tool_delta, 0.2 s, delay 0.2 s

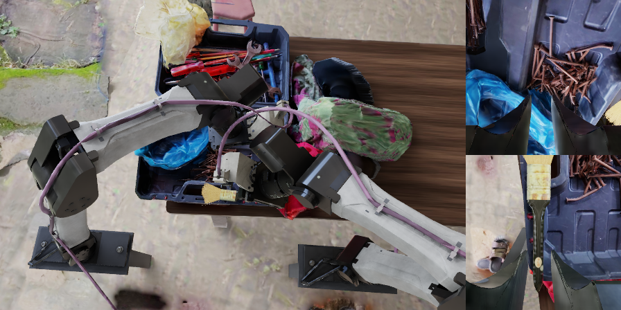R 67 760 167, -50 86 6, 14 1 99, 23. L -3 775 293, 30 95 3, 7 1 -100, 20. Camera 884, 1 95 32, 100 -1 0

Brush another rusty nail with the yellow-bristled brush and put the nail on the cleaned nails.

R501500498499501500501 L509507531498501499501
